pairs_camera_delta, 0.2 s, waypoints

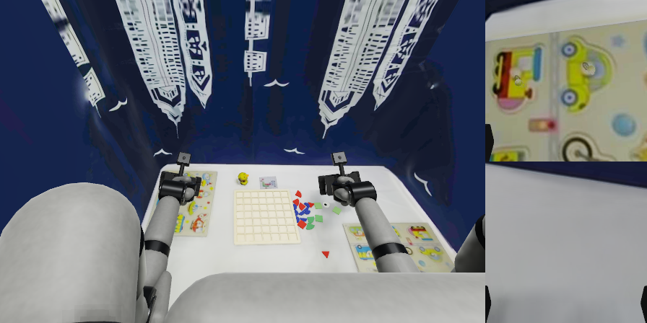R 342 72 813, 12 -6 99, 98 -14 -12, 89. L -225 76 814, -16 -3 99, 97 18 16, 89. Base. Camera 703, 0 -70 -71

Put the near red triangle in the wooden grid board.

R: position x=+0 y=+1 z=+0 | L: position x=+0 y=+0 z=+0 rotation rx=+0.1 ry=+0.0 rz=+0.0 | base forward=+19 left=+4 turn_left=+0.0
